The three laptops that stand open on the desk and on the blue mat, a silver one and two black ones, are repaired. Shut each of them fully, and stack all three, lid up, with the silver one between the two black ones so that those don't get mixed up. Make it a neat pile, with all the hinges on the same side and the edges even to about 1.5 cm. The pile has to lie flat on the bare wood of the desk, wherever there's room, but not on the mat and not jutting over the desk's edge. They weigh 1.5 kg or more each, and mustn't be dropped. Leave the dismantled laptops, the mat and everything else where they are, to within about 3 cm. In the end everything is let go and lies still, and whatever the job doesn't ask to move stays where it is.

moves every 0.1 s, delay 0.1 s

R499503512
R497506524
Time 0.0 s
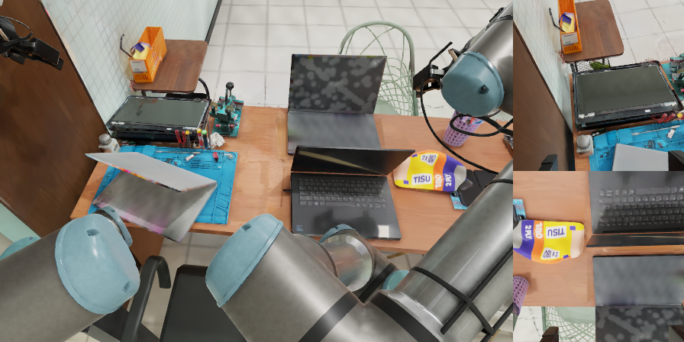C551 R596608394506587550400503507087 L378604413507584554598504482087

R495512546499500501488
R493518564498500501488
R491523582497500501479
R490525596497500501479
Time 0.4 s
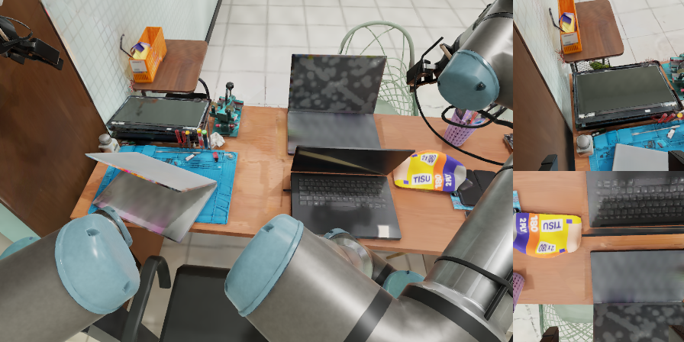C551 R595612405505587548400502507076 L378604413507584554598504482087

R488528604497500501481
R487529609497500501482
R486530612497500501481
R486531613497500501482
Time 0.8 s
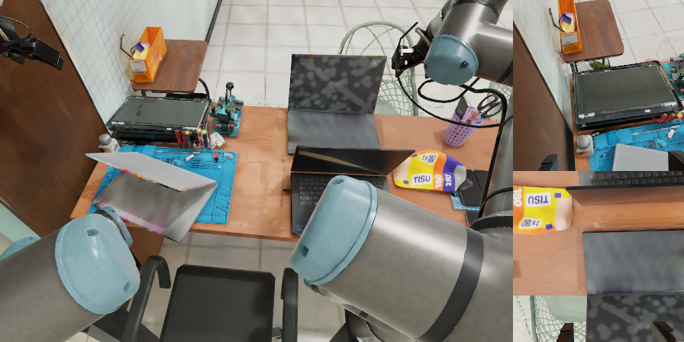C551 R593617427505589546400502507061 L378604413507584554598504482087

R486531613497500501481
R486531613497500501482
R486531613497500501481
R487531613497500501482
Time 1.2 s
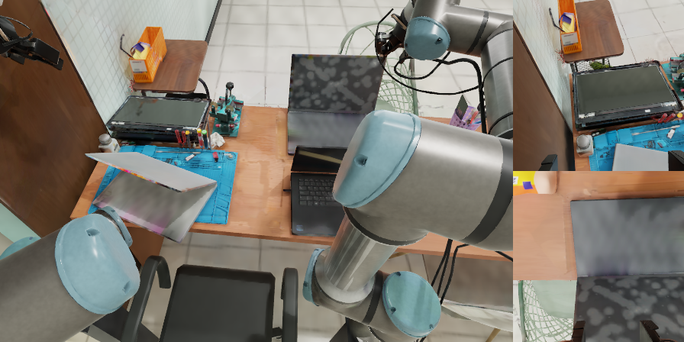C551 R590624454504590544400501507043 L378604413507584554598504482087

R487532613497500501481
R487532613497500501482
R487532613497500501481
R487532612496500501482
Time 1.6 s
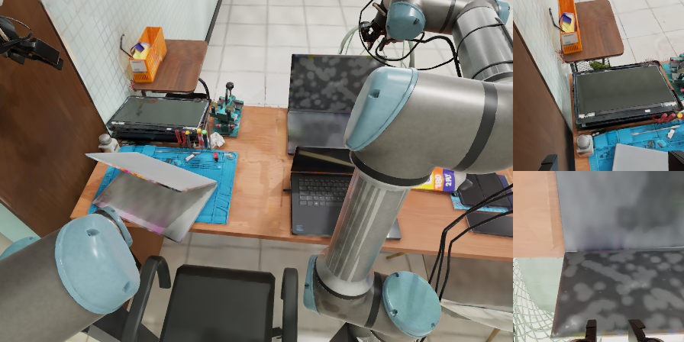C551 R587631481503591542400500507025 L378604413507584554598504482087

R487535611496499501482
R487538610496499501483
R489555593496500501488
R491571577495500501489
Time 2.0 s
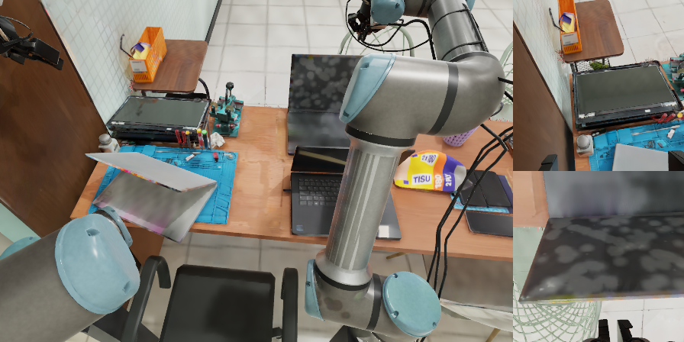C551 R584641511502592538400500506003 L378604413507584554598504482087

R494576545495500501500
R496576519495500500500
R496557487493502501500
R496539462492505502500
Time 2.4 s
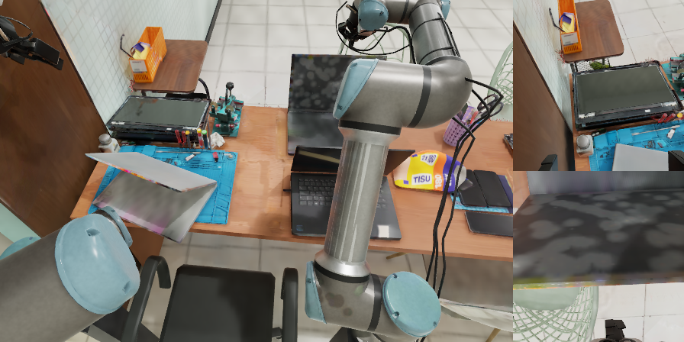C551 R582656521502594535400499507000 L378604413507584554598504482087

R495523441490509503500
R495508427488512504500
R496505418487515504500
R497507413485516505500
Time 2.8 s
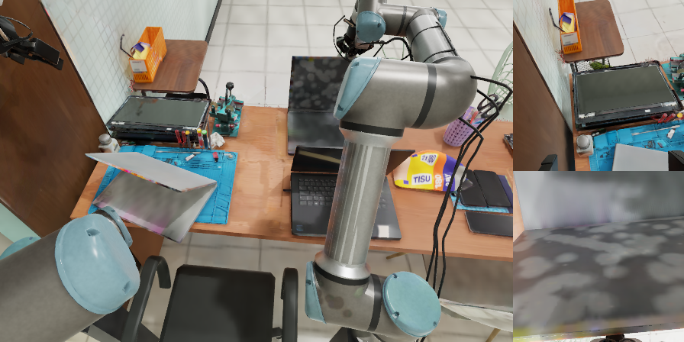C551 R581663509501596527401498513000 L378604413507584554598504482087

R497514412484517504500
R496520412483518504500
R496529415482518503500
R496536418482518503500
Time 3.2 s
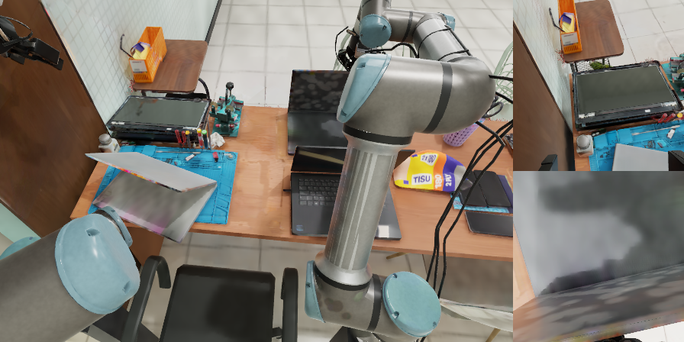C551 R580666489501599514404497527000 L378604413507584554598504482087

R497545423486518502500
R497551428490518501500
R497559435494518501500
R498565442497518500500
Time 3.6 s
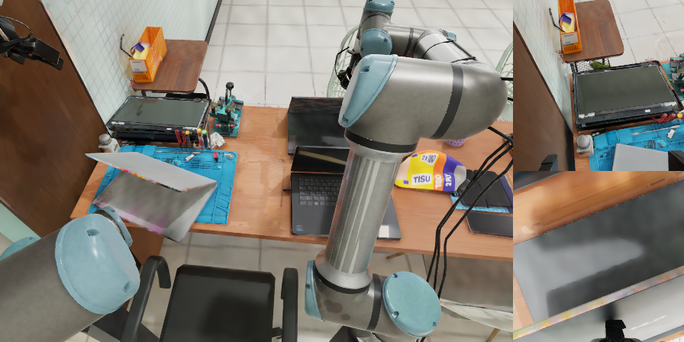C551 R579676470500600502409499541000 L378604413507584554598504482087

R498567451498518500500
R499568459499517500500
R499565469500516500500
R499562476500514500500
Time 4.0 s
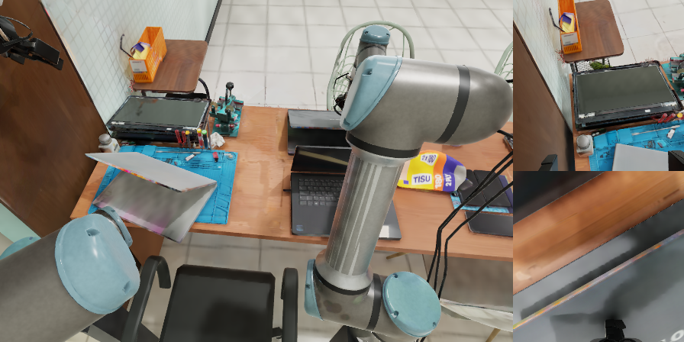C551 R579692458500600500416500554000 L378604413507584554598504482087

R500552483500511500500
R500543488500509500500
R500529492500506500500
R500518495500504500500
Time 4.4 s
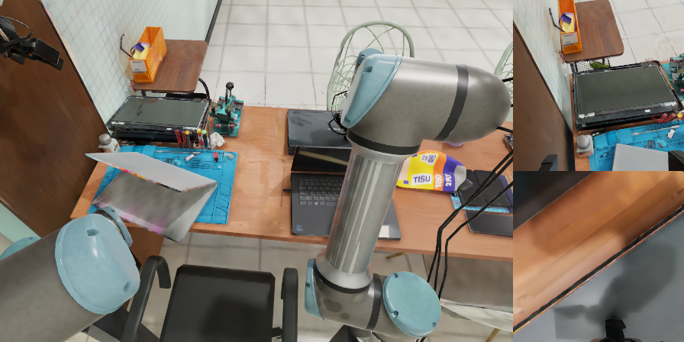C551 R579705453500600500421500562000 L378604413507584554598504482087

R501511497
R501506499
R501504499
R501502500
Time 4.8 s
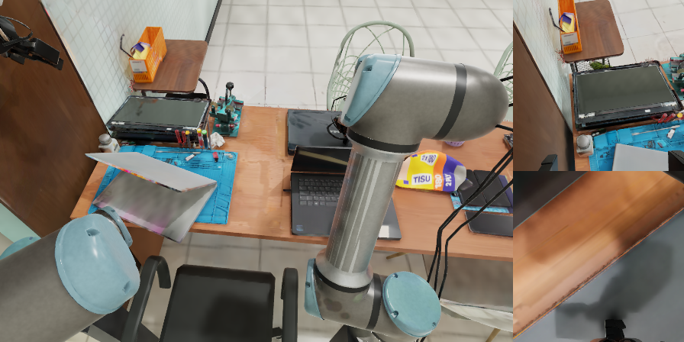C551 R579708452500600500423500564000 L378604413507584554598504482087

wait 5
R500500500
R500501500
R500502500
R500503500
R500504500
R500504500
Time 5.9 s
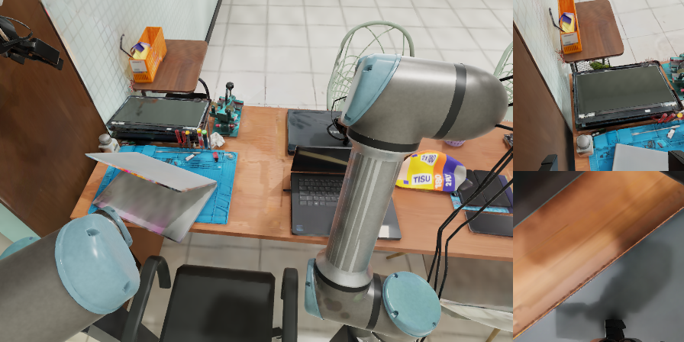C551 R579709452500600500423500564000 L378604413507584554598504482087

R500504500
R499504500
R499504499
R499504499
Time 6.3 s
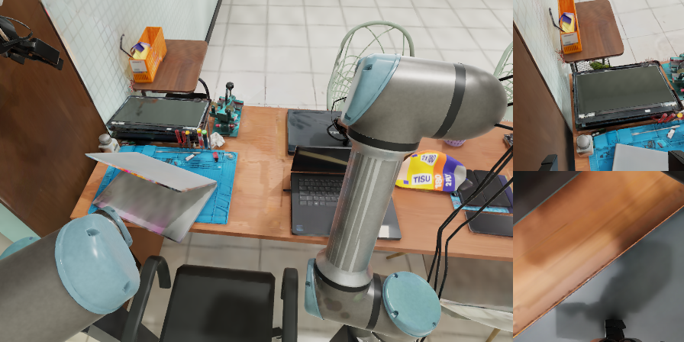C551 R579710452500600500423500564000 L378604413507584554598504482087

R499504499
R499504499
R500504500
R500504500
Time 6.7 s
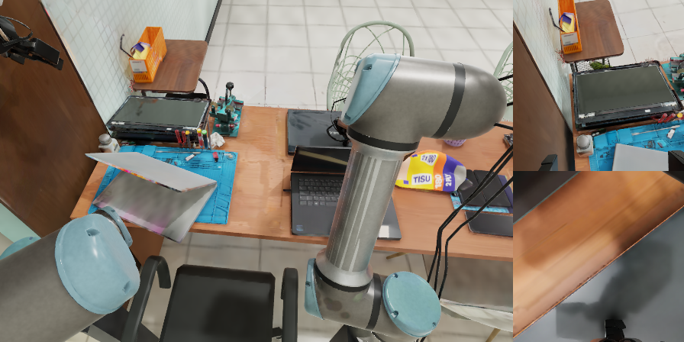C551 R579711452500600500423500564000 L378604413507584554598504482087

R500504500
R500505500
R499505499
R499505499
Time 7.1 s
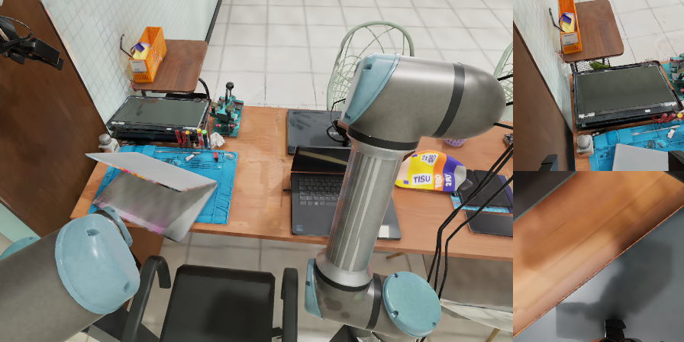C551 R579712452500600500423500564000 L378604413507584554598504482087

R500500500
hold
R500499499
R500498499
R500497499
R500497499
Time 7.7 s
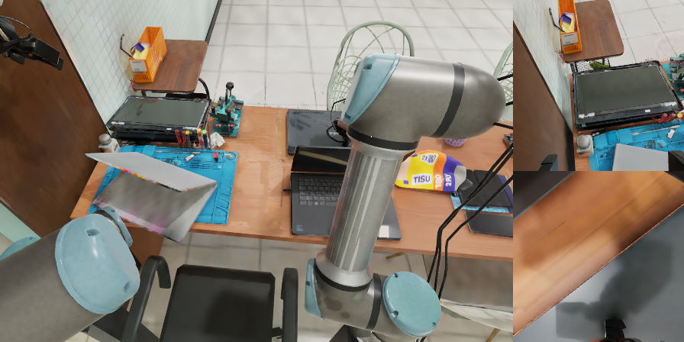C551 R579712453500600500423500564000 L378604413507584554598504482087

R500497500
R500498500
R500498501
R500498501
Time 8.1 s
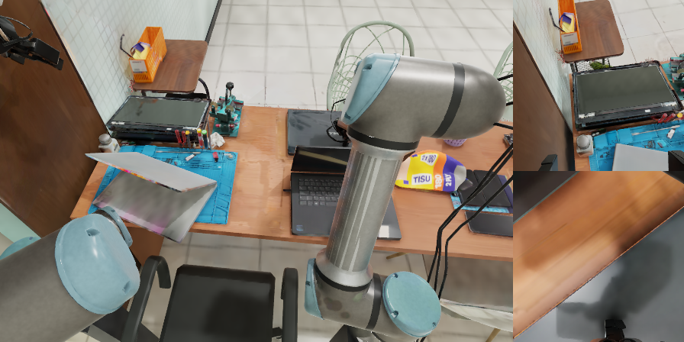C551 R579711452500600500423500564000 L378604413507584554598504482087

hold
hold
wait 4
R499489498500502500500 L505509499498503502493
R499477496500504500500 L511518498495507505493
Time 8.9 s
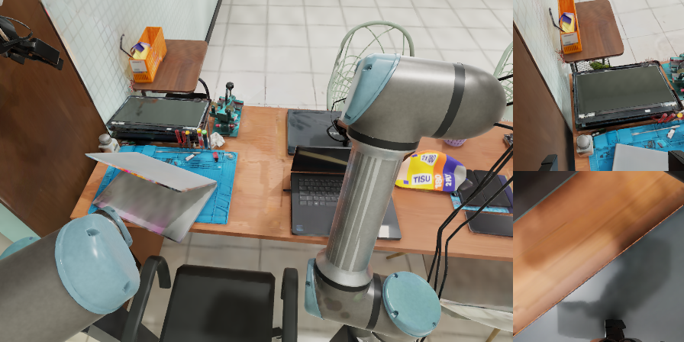C551 R579711452500600500423500564000 L379604413507584554598504482087

R499457490500508500500 L520534495491513509480
R500440485500512500500 L528548494487519512480
R501427470500516500500 L536561492484525515471
R503419456500518500500 L542570491481529516472
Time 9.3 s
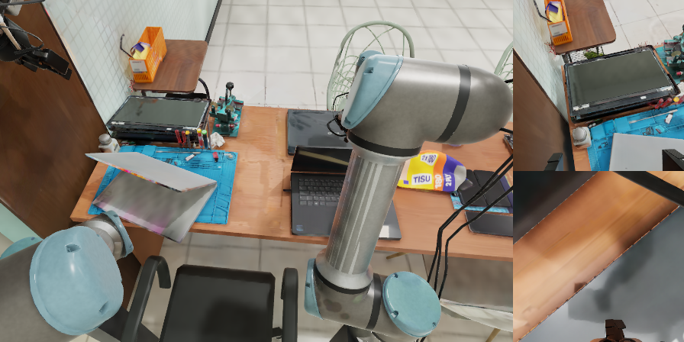C551 R579702450500600500427500568000 L383611413506587548596508472074

R504420440500520500500 L545577490479533516468
R505424426500520500500 L547580489478535516469
R506429419500520500500 L549582488478536514467
R506433415500520500500 L549582488477537513469
